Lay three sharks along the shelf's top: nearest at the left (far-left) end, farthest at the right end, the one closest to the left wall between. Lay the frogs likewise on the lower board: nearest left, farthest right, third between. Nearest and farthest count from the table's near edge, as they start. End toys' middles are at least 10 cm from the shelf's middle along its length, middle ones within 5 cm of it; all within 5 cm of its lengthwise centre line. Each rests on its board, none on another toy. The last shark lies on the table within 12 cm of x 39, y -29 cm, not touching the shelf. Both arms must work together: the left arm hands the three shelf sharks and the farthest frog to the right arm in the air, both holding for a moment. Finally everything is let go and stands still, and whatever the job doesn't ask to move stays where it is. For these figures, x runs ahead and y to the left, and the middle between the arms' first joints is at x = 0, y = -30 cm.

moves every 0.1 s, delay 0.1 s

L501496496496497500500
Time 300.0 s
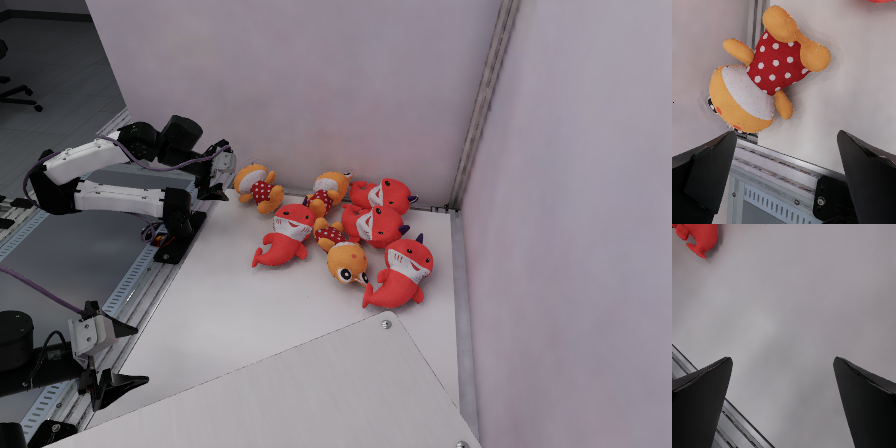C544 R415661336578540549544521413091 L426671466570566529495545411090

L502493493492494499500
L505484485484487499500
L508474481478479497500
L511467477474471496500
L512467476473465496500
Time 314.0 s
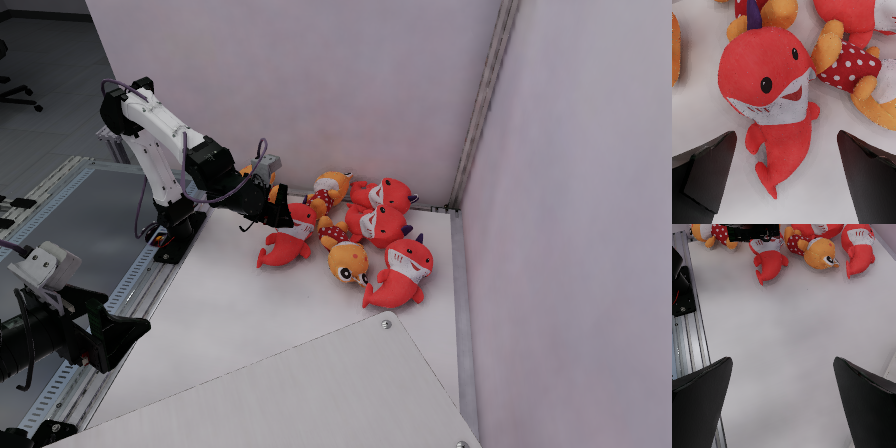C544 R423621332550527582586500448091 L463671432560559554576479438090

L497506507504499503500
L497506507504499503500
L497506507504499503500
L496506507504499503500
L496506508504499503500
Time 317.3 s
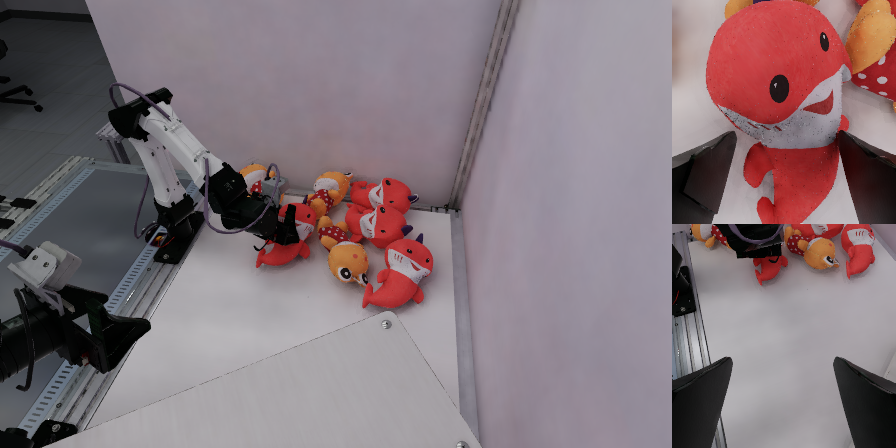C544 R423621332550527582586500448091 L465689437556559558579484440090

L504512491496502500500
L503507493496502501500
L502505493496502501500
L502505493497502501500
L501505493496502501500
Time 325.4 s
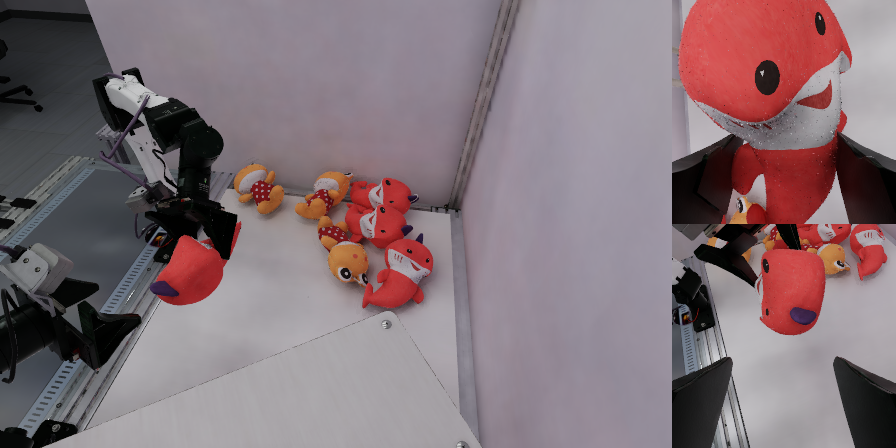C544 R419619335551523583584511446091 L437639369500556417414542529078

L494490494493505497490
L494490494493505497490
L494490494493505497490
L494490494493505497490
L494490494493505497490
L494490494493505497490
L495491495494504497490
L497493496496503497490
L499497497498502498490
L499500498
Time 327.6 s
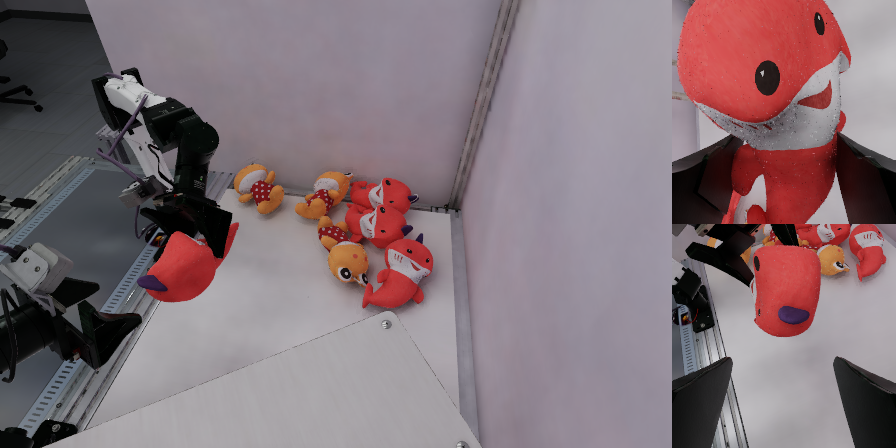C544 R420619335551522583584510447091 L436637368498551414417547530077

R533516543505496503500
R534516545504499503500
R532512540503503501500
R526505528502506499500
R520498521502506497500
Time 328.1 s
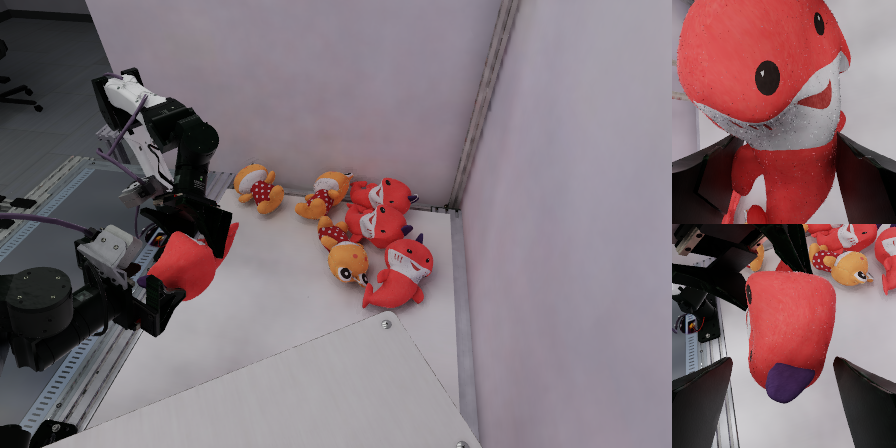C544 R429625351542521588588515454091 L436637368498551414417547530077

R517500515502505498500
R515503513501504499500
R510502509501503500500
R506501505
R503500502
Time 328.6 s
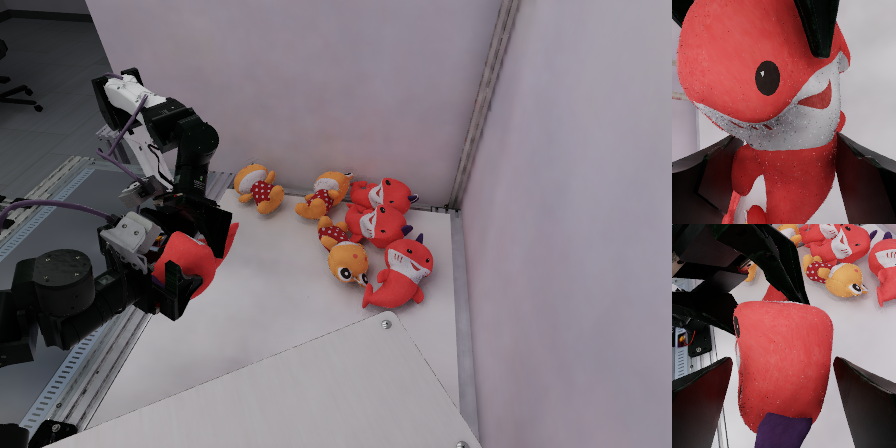C544 R434626357545520587587514452091 L436637368498551414417547530077

R502499501
R501500501501502500460
R501500501501501500460
R501500501500501500460
R502500500500502500460
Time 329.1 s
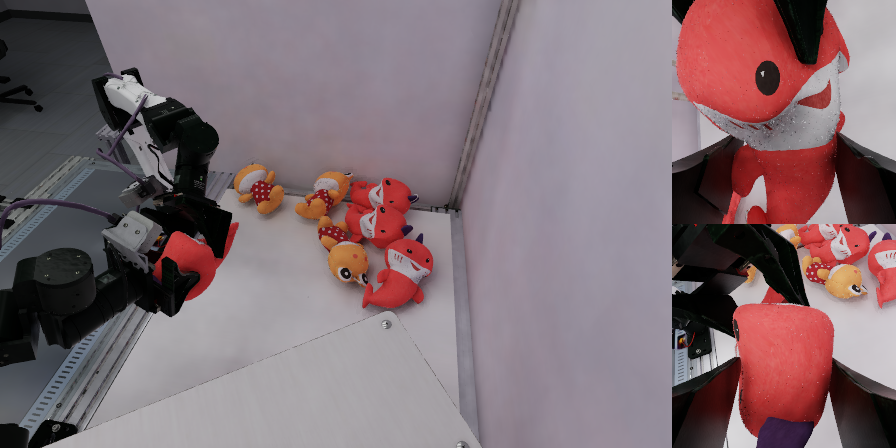C544 R434625357546520587586514452075 L436637367498551414417547530077

R502500500500502500460
R502500500500502500460
hold
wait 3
L501501501500500501515
L501501501500500501515
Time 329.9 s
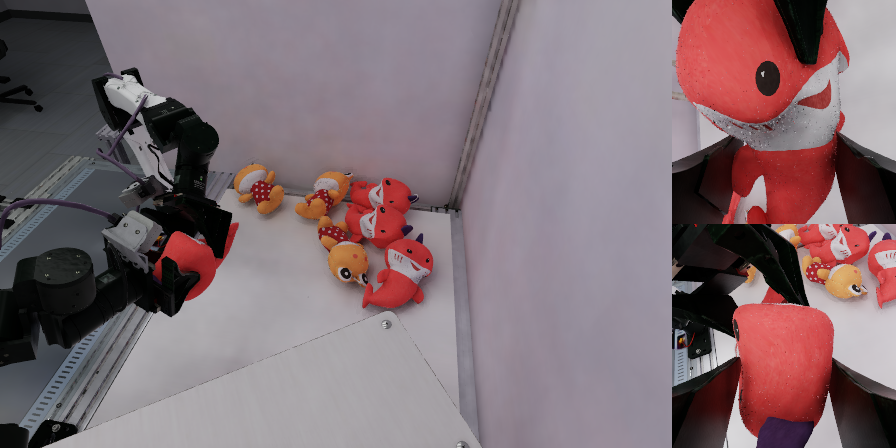C544 R434626357546520587586514451075 L436637367498551414417547530077

L500500500500500501515
hold
L499495508
L500489517
L498478534
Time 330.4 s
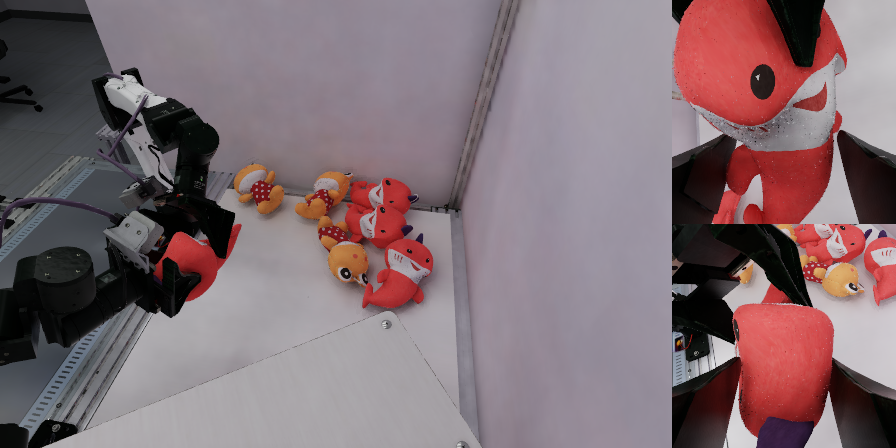C544 R435626357548520586585514449075 L436637368498551414417547530090

L496466550500501500500
R509494495500505501490 L500456567503495502500
R518489490500510503490 L503455577507490506500
R537475477500522507490 L519478578516482513500
R551460467501531510490 L532504574523476520500
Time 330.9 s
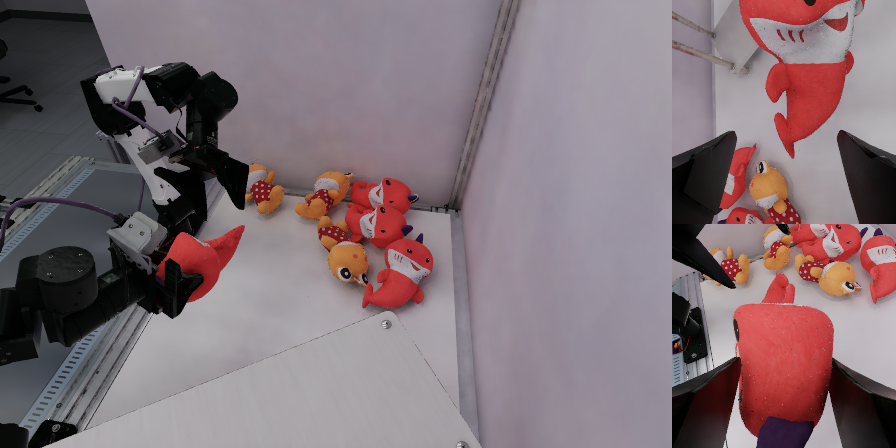C544 R437626357550521584583515446075 L444623389510553416415548520090

R561445454504541512490 L544531566527474525500
R562442447507546514490 L553544564530473526500
R558444442512548514490 L556550562530474522500
R555446439516549514490 L555545561529475517500
R551449434520550511490 L553547557527477513500
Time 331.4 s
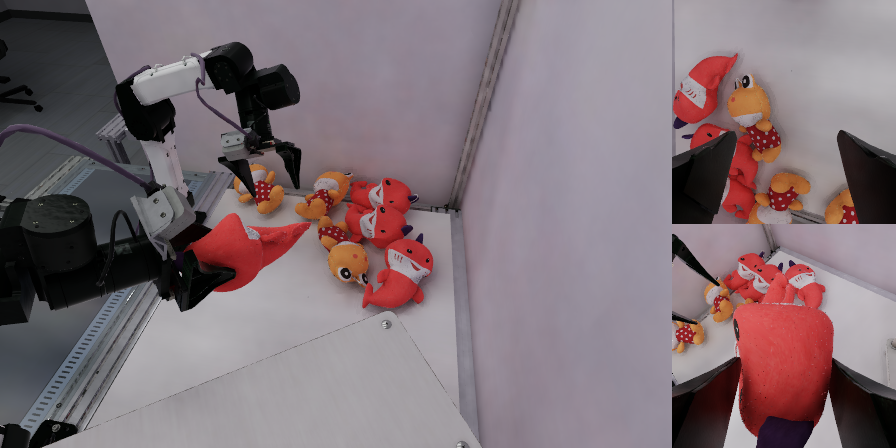C544 R461602343581521555549527417074 L468634411516579440402521502090

R548448431523550508490 L555550555525478511500
R544455426525551503490 L552559550522480509500
R542460421525552500490 L552563545520481506500
R538475416524553498490 L541560534515486502500
R537484411522554496490 L531560524511489500500
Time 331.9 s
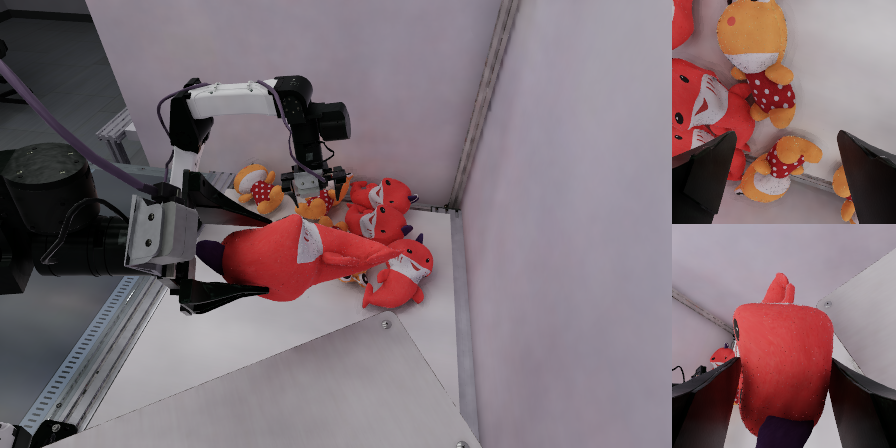C544 R482582321599514506498552414074 L488658427513594467401508485090

R531509415518550497490 L518549516507493499500
R525525421514545497490 L514537511504494497500
R512536445509531498490 L512519508502495496500
R505534466505520496490 L508508507501496497500
R497520482503510494490 L506500507501496498500
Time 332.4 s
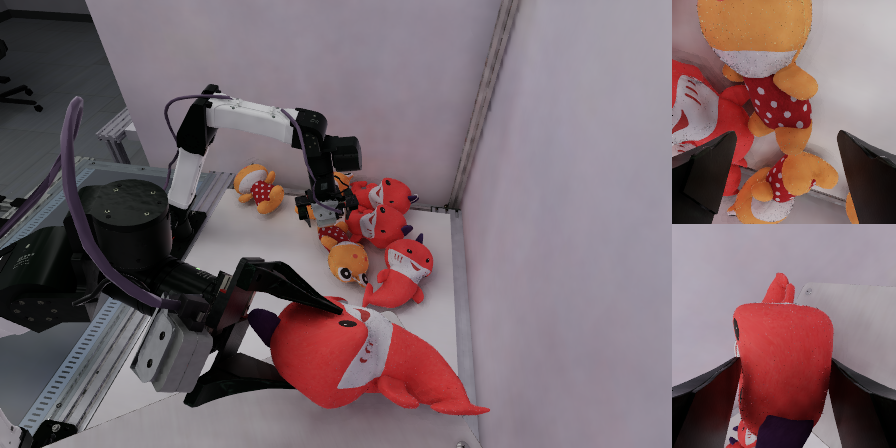C544 R495593296589519459457564436074 L493676430513596474402509481090

R489499488501506491490 L502499507501496500500
R489501489500504495490 L499499508501496501500
R492505491499504497490 L498500508501496501500
R493503492499503499490 L498499508501496501500
R493502492499503500490 L498499507501496501500
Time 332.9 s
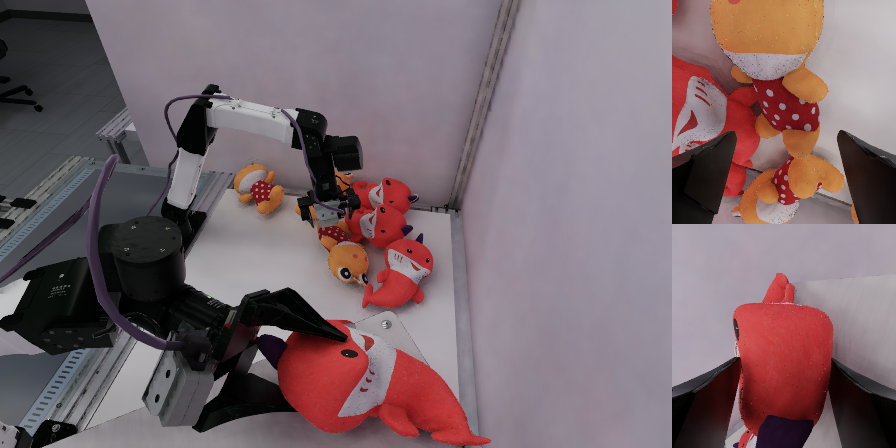C544 R495598294588513455459569440074 L495676430516595473402511481090

R493502493499503502490 L497500507501496502500
R492502493499502502490 L496500507501496502500
R492502493499502502490 L496500507502496502500
R492502493499502502490 L496500507502496502500
R492501493499502502490 L496500507502496502500
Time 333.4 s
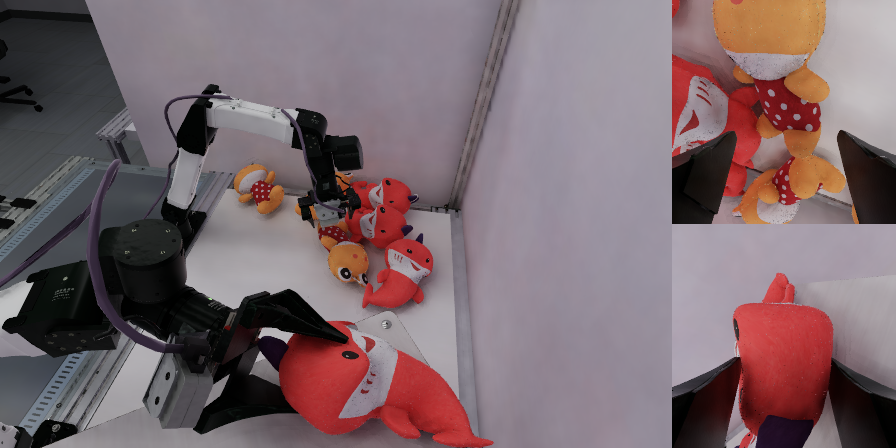C544 R496598294588512455459569440074 L495676430516595473403511481090

R492501493499502502490 L496500507501497502500
R492501493499502502490 L496500507501497502500
R492501493499502502490 L496500506501497502500
R492501493499502502490 L496500506501497502500
R492501493499502502490 L496500506501497502500
R492501493499502502490 L496500506501498502500
R493501494499502502490 L496500506501498502500
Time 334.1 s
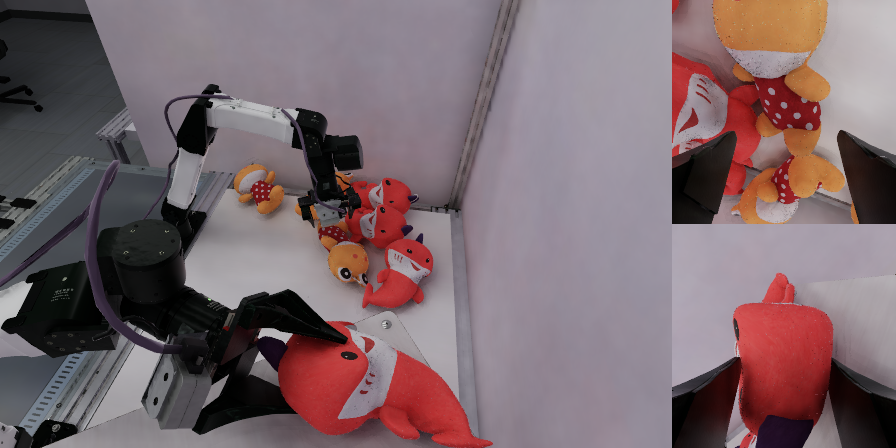C544 R495598294588512454459569440074 L495676431516595474403511480090

R495502495499502502490 L496500505
R496503496 L496500504
R497502496 L496500503
R497502497 L497500503
R497502497 L497499502
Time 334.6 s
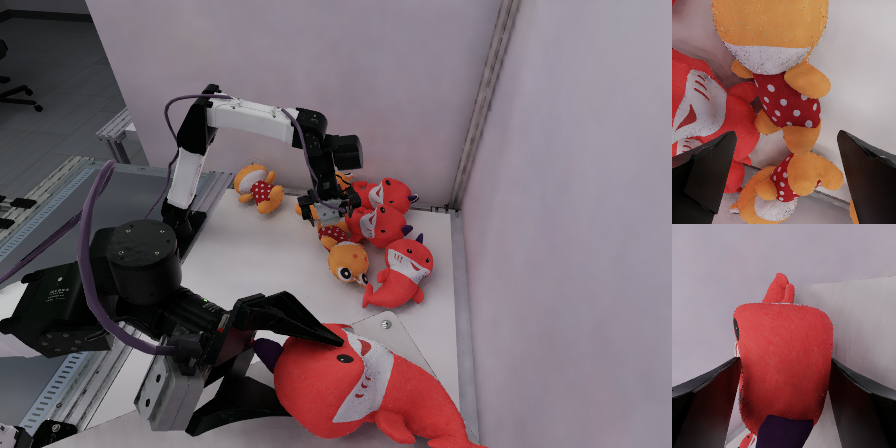C544 R494598293588512453459569441074 L495676432516595475403511479090

R497502497 L498499502
R497502497 L499499501
R497502497
R497502497
R497502497
R498502498
R499502498
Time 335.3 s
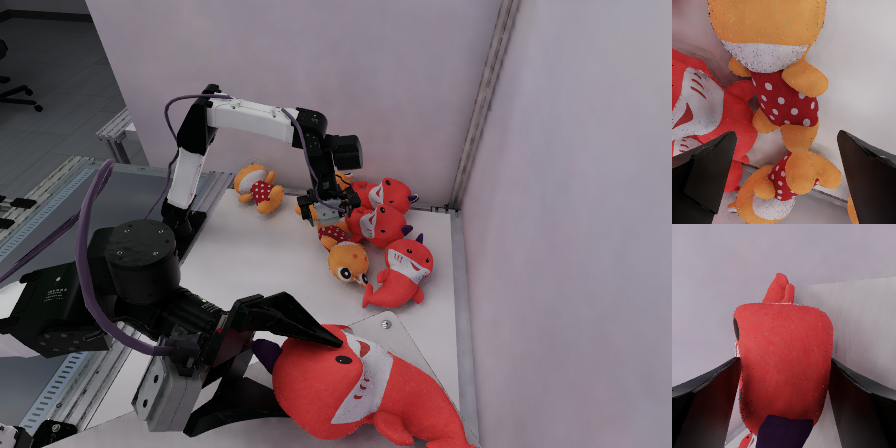C544 R494598293587513453458569441074 L494676432515596475403510479090

R500502499
R500502500
R500502500 L501499501
L502499500
L502498500
L502499500
L502498500
R500501500499500501517 L504509500499501499500
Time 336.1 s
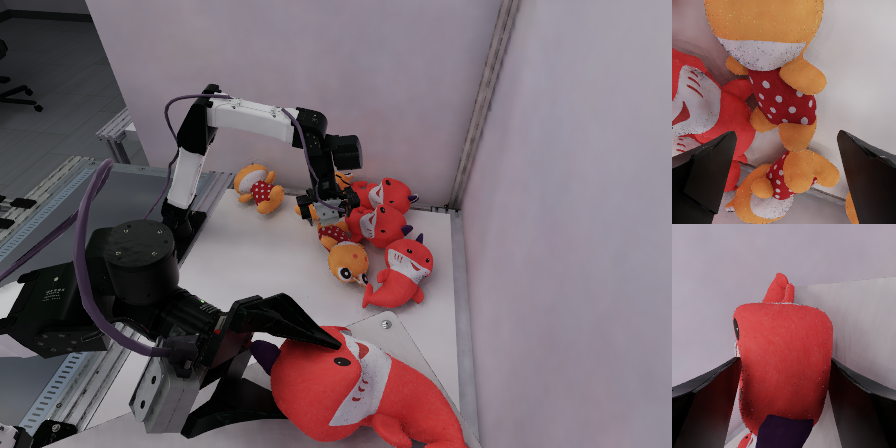C544 R494598293587513453458569441074 L494676432514596475403509478090

R500501500499499501517 L507520501497501499500
R500501500499500501517 L509536500497502499500
L510552498496502500500
R494498504 L510552494496503499500
R488497508 L511544492496504497500
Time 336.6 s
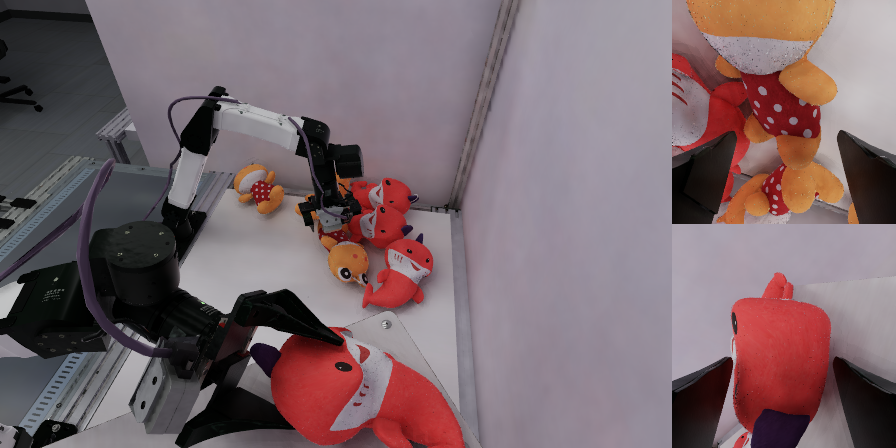C544 R493599292587514452456567440090 L494686434512596475403507476090

R474495515 L512530492496504496500
R464493521 L512522492496504495500
R453493530501498499500 L509515492497503496500
R447491534 L505511493497503497500
R454492529 L502507493497503498500
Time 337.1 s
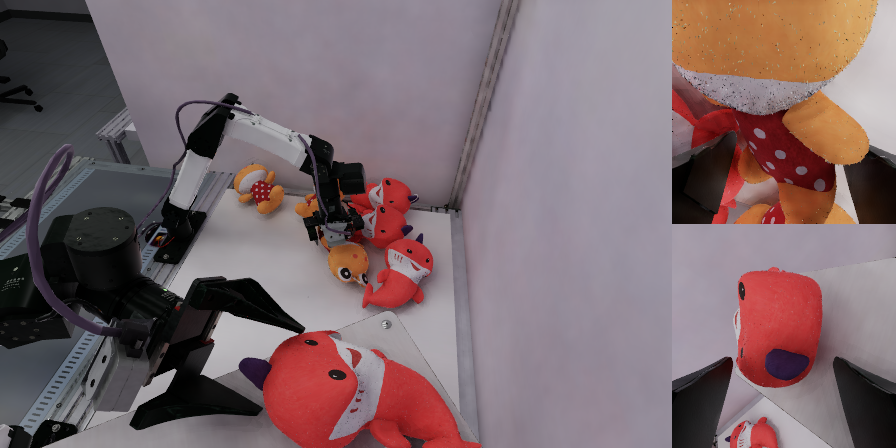C544 R481597297587514452456566439090 L497696434514596475403508477090

R464495522 L501505494497503499500
R482501512 L500505494497503499500
R496508508502502502500 L499505494497503500500
R504510507502501503500 L499505494497503500500
R506508509 L499505494497503500500
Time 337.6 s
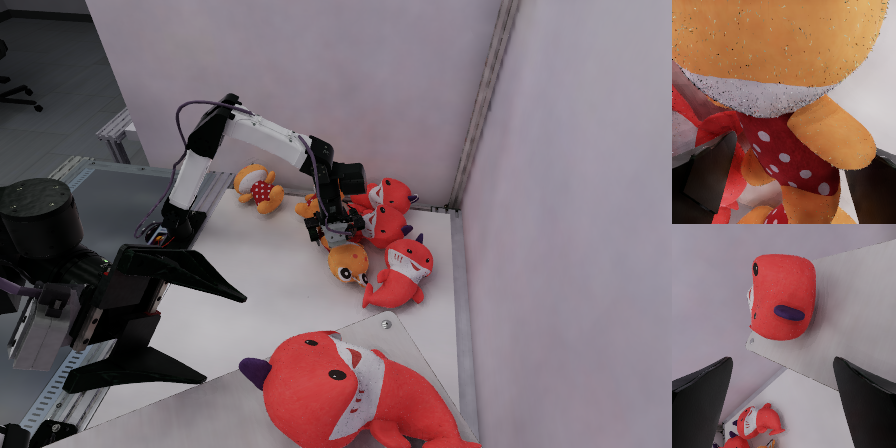C544 R467593301586512451457567440090 L498696434515596475403509477090

R507506510 L499506494497503500500
R508504511 L499505494497503500500
R508502511 L499505494498503500500
R508502511 L499505495498503500500
R508501511 L498505495498503500500
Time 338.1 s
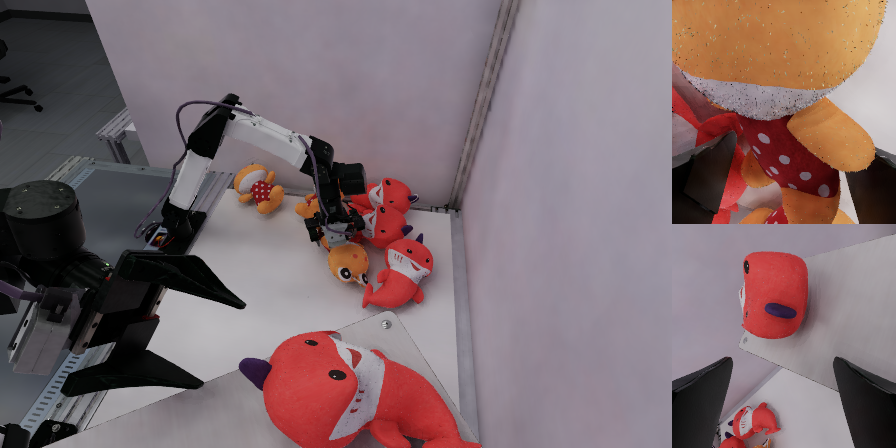C544 R467595301586514450455566440090 L498696433515595474403509477090

R509501511502498499500 L499505495498503500500
R509501511502498499500 L498505495498503500500
R509501511502498499500 L499504496498503500500
R509501512502498499500 L499504496498503500500
R509501511502498499500 L499504496498503500500
R508500510 L499504496
R506499508 L499504496
R506498508 L499504496
R506498508 L499503497
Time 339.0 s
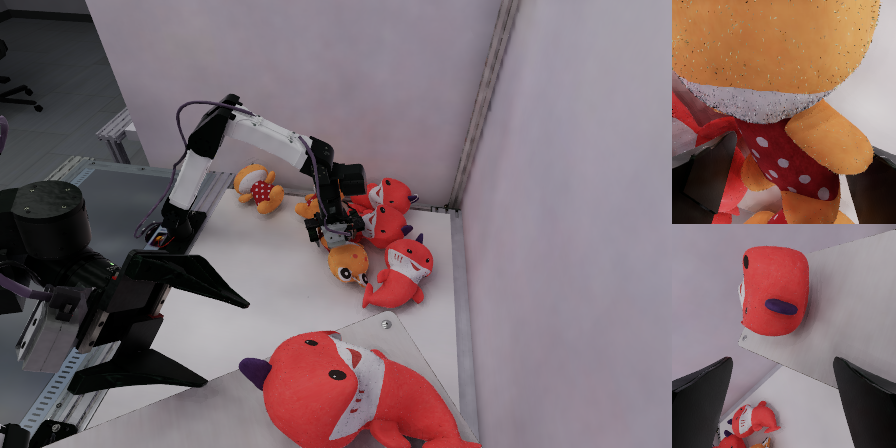C544 R468596301586514451455566440090 L498696433514595472403509479090

R506498508 L499502498
R506498508
R506498508
R505497507
R504496504
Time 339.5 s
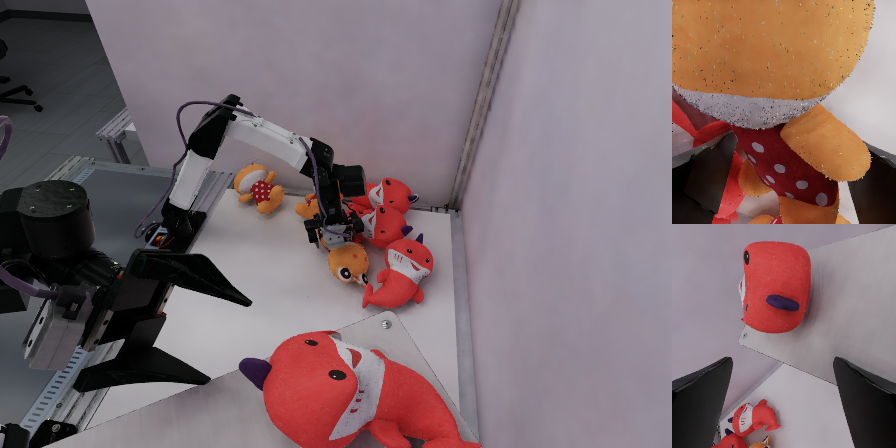C544 R468597303586515451455566440090 L497697432514595472403508479090

R502493502501499497500
R501492501501499497500
R501493501501499497500
R501493502501499497500
R499490504497496498500 L500499500500500499460
R497488507493492500500 L500499500500500499460
R492487514484483502500 L500499500500500500460
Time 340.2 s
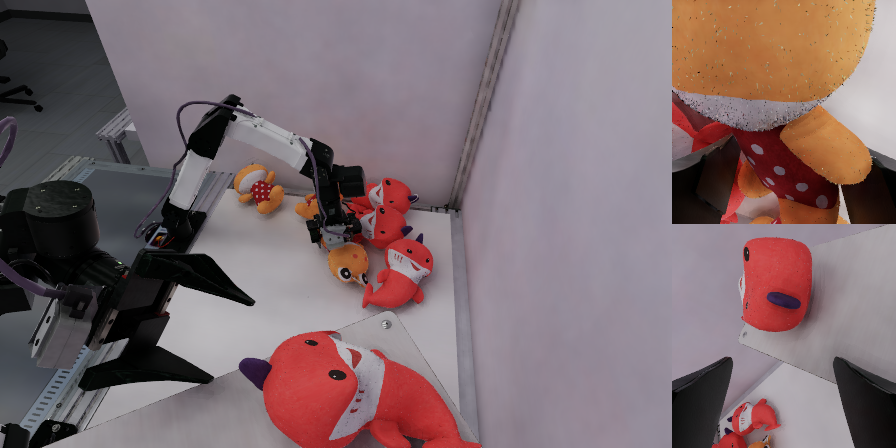C544 R469597303586515452454565439090 L497698432514595471403508479077

R488485519476476504500 L500498500500500500460
R484486524468470504500 L500497500500500500460
R482491526462467505500 L500497500500500500460
R484501529457465505474 L500488500
R487507531455464505474 L500479499
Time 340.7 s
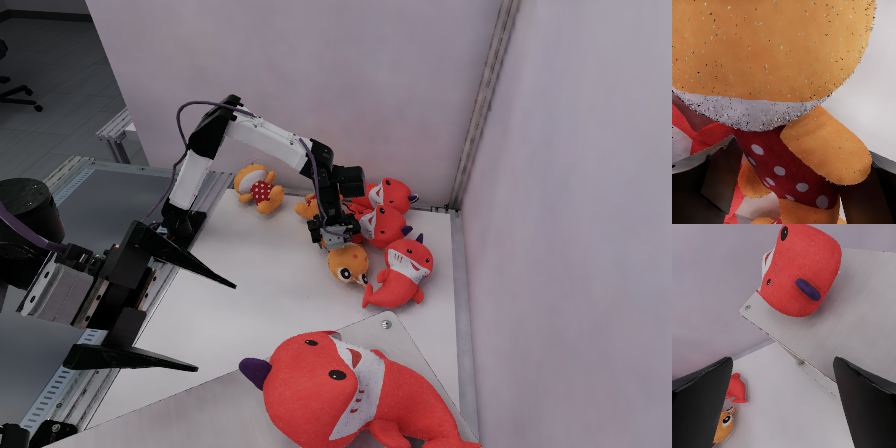C544 R464594308595511471469541414087 L497698432514595471403508479075

R488513532453463503481 L499460500
R487513532453463501500 L500441501
R486514531454463497500 L498420489500503496490
R485513531454462495500 L491408477499507494490
R485514531455462491500 L480408459497514491490
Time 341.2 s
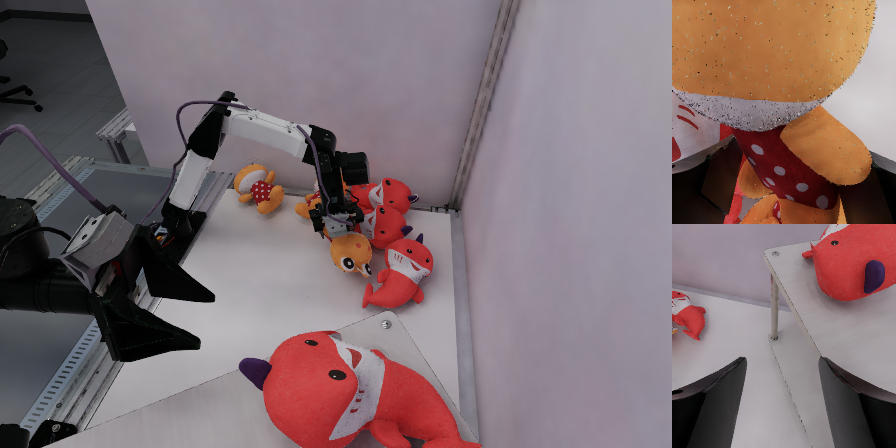C544 R459603316599514504506489401065 L499685432515595471402509480075

R485514531456461489500 L472409445496519489490
R484516531457461486500 L467416435494524486490
R484516531458461484500 L467422432492526484490
R482516532459460481500 L467429430491527481490
R481516532461459479500 L468432429489528479490
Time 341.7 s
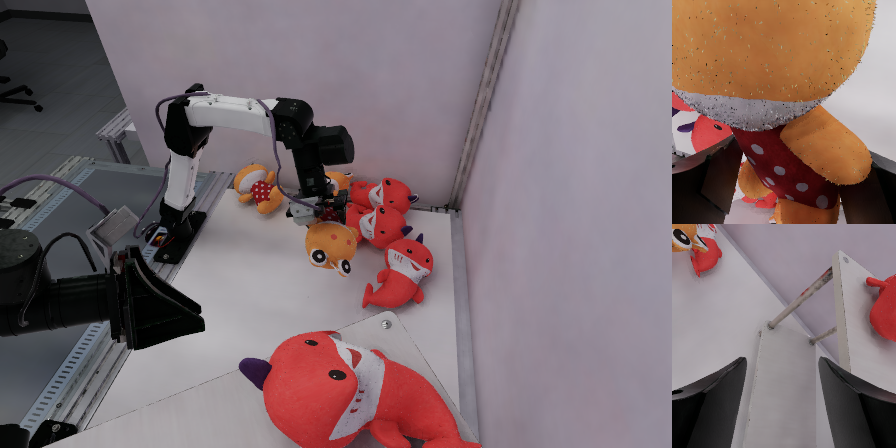C544 R453613326590520538542443430065 L491659409519591462403522505074

R480517532463459476500 L467435427488529477490
R478518531465459474500 L468438425486530475490
R479516528470462473500 L472454432486527475490
R479512525474465473500 L476471440486524478490
R483506521481471476500 L488491463490515484490
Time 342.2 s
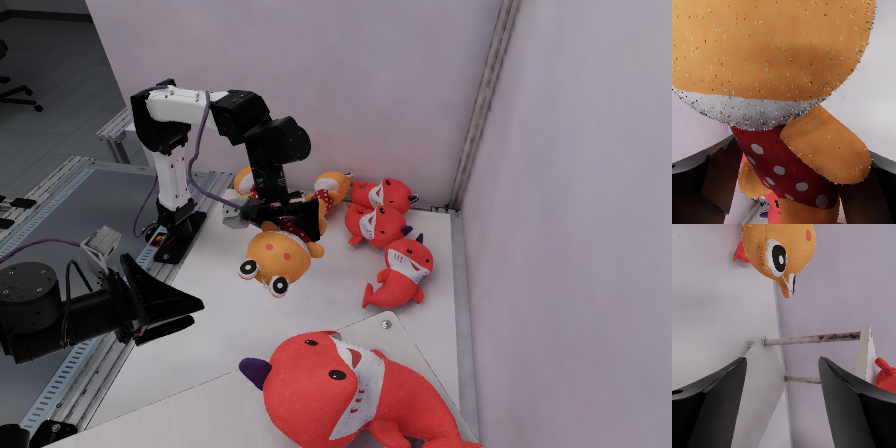C544 R445625335571527565548414483065 L477643381519581444418544535074

R486502517486476480500 L501499478492508488490
R490497512492483485500 L509495490493502490490
R494496508496489490500 L509487494494501491490
R496496505499493493500 L507478495493500491490
R497496503501495495500 L505475496494500492490
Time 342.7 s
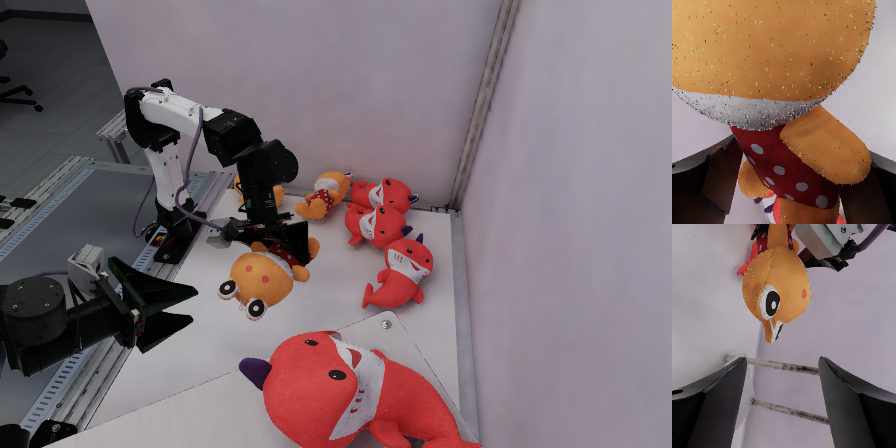C544 R442627339560527575535407506065 L474649374518578440424550542074

R497497503501496496500 L503477498494500493490
R497497502501496497500 L502479498495500494490
R497497502501496497500 L502479499495500494490
R497497502502497497500 L502480499496500495490
R497497501502497498500 L502480499496500495490
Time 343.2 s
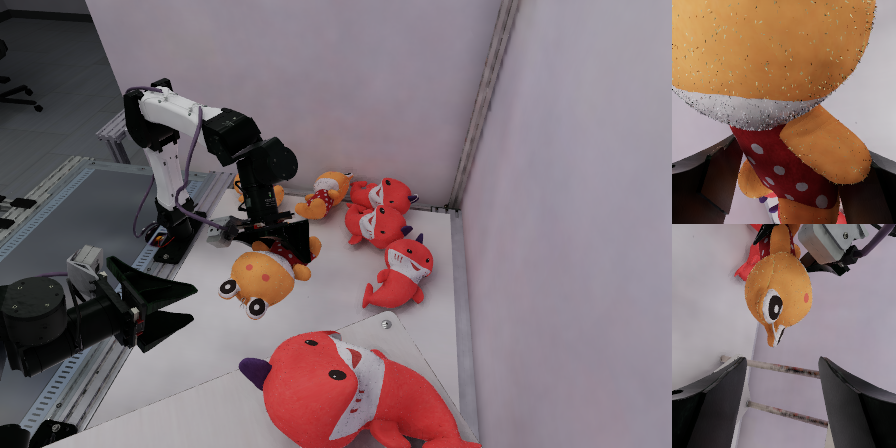C544 R442627340559527576533406507065 L475648374519577439425552541074

R497498501502497498500 L502480499496500495490
R497498501502497498500 L502480499496500495490
R497498501502497498500 L501480499496500495490
R498498501502497498500 L501480499496500495490
R498498501502497498500 L501481499496500495490
R498498501502497498500 L502481499496500495490
R498499502502497498500 L502482499496500495490
R498499501502497498500 L502483499496500495490
R498499501 L502483499496499496490
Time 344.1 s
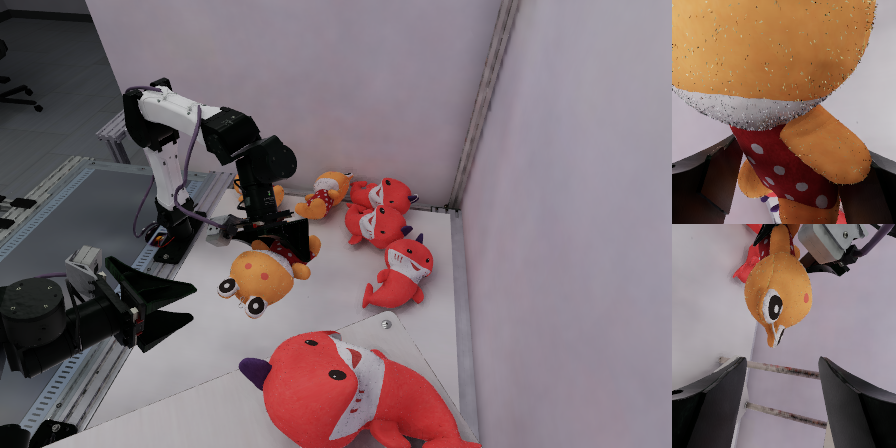C544 R442626340559526576532406507065 L475647374519576438426553541074

R498498501 L502483499496499496490
R498498501 L502484499496499496490
R498498501 L502484499496500496490
R498498501 L502484499496500496490
R499498501 L502485499496500496490
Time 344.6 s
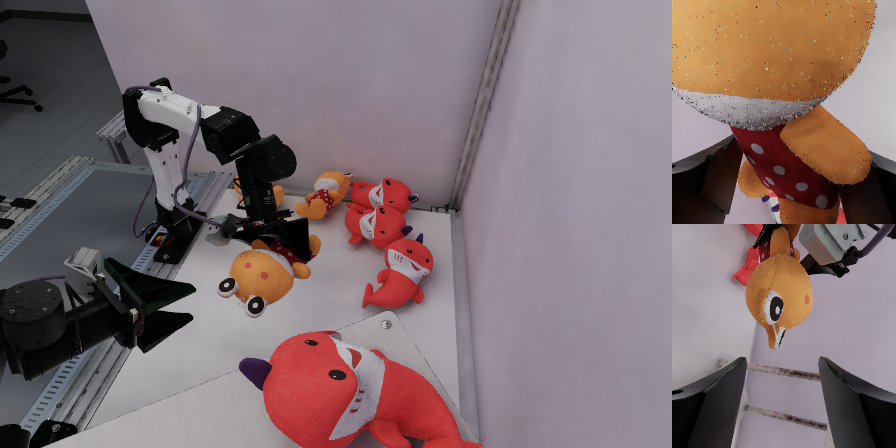C544 R441626340558525577532405506065 L475647374520576438426553541074

L502485499497499496490
L502485500497499496490
L502485500497499496490
R504505505500500501500 L501492500499500498490
R509511509501501501500 L500500500500500500490
R517519518502502502500
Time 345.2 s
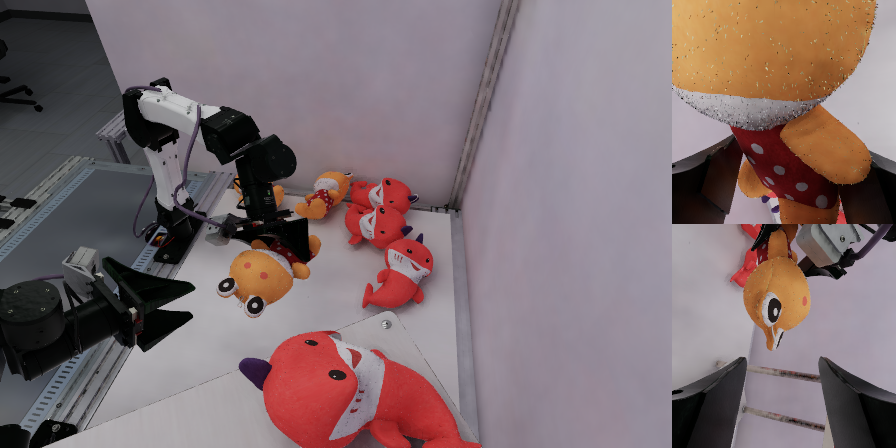C544 R441626340558524578530405506065 L475647374519576438426553541074

R524527524502503504500
R526522527502503503500
R525513525502503501500
R521503519502504499500
R517499516502504498500
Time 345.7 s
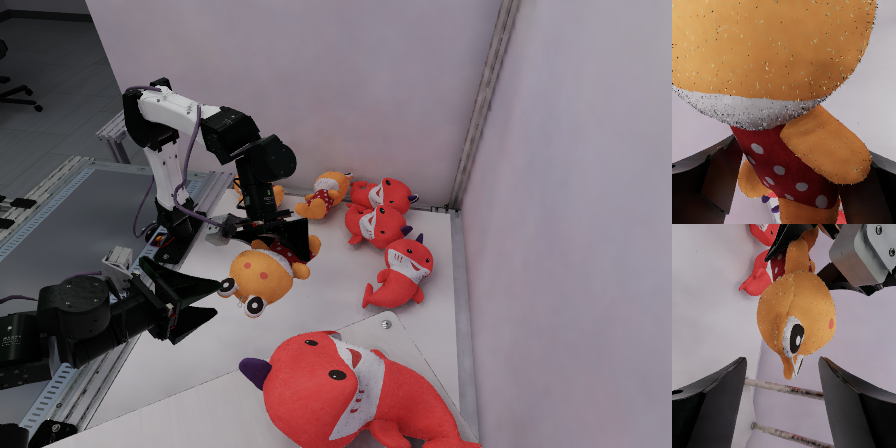C544 R448635348557526578534406506065 L475647374519576438426553541074

R514497514502503499500
R513495512502503499500
R510494509502503499500
R508491507502502498500
R506487505502502498500
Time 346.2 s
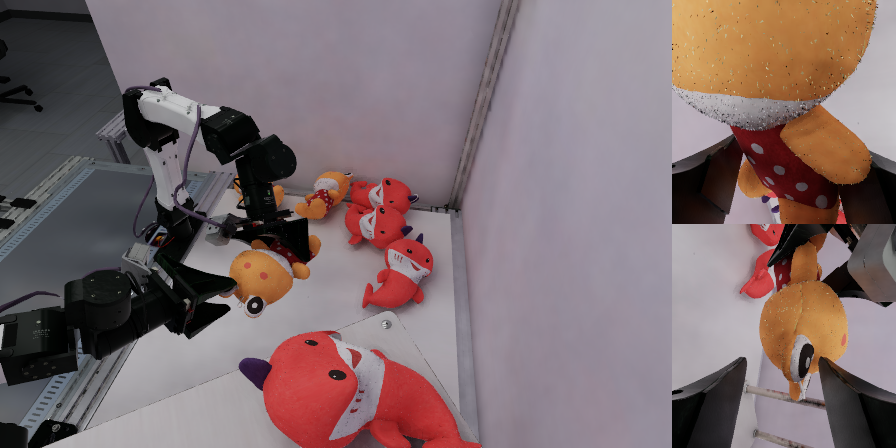C544 R452638352558526577535406506065 L475647374519576438426553541074

R505488504502502498500
R504489504502502499460
R504489504502502499460
R504490504502502499460
R503493504501501500473
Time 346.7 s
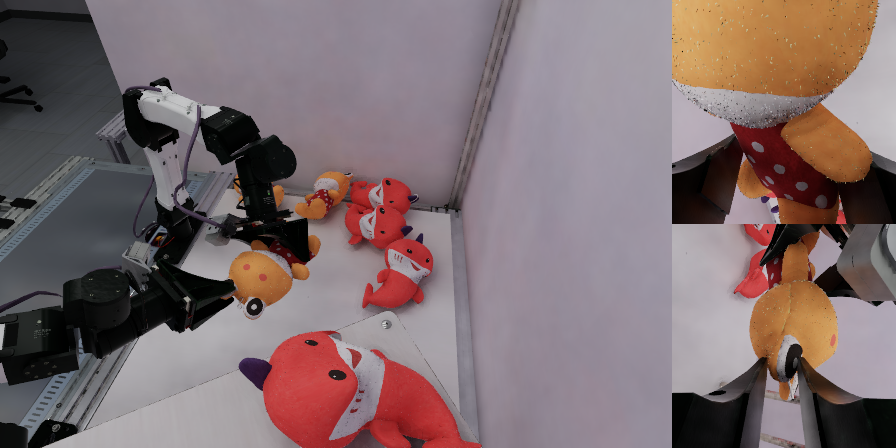C544 R452637352558524577533406505026 L475647374519576438426553542074

R503493504501501500475
R503493504501501500477
R503493504501501500477
R503493504501501500477
R503493504
R503493503
R502493502
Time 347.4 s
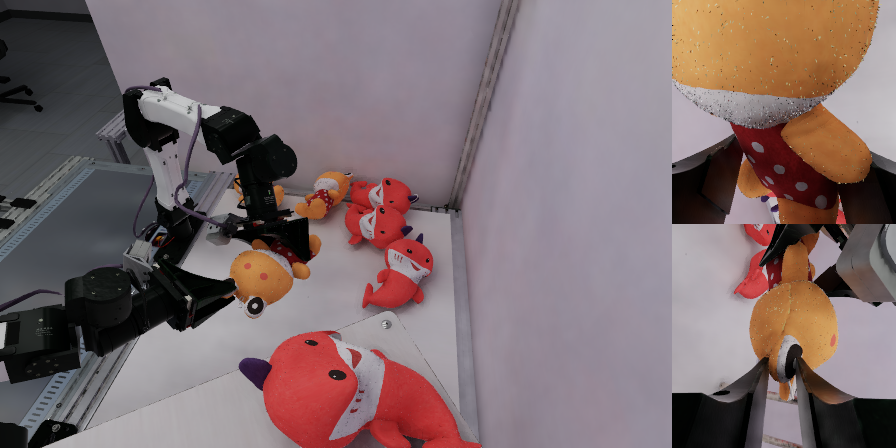C544 R453637353558525577533406505024 L475647374519576438426553541074

R501494501
R501494500
R500494500
R500494500
R500495500
R500495500
R500495501
R500495501
R500495501
R500495500
R500495500
R500495500
R500495500
R500495500
R500495501
R500495501
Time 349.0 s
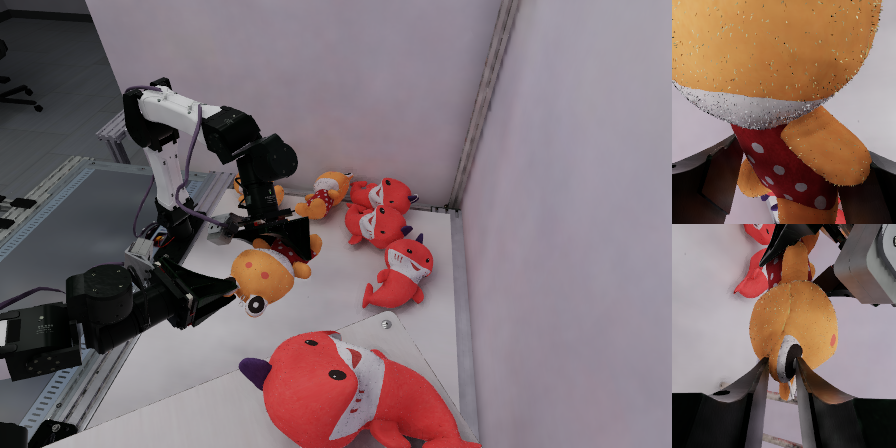C544 R453636353559525577534406505024 L475647374520576438426553541074

R500495501
R500495501
R500496501
R500496501
R500496501
R500496501
R500496501 L499500500500501500518
R500496501 L499500500500501500518
R500496501 L499500500500501500518
